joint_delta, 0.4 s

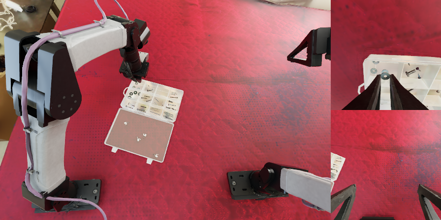R joints -12 75 91 -78 -6 -12, 279 -350 319, 48 0 -88, 2 -100 1, 90. L joints -27 136 113 -65 0 -12, 418 100 50, 3 -2 -100, -26 -97 1, 12. Camera 50 12 562, 40 -4 -92, -5 -100 2

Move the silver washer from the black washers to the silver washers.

L501530484520499501515
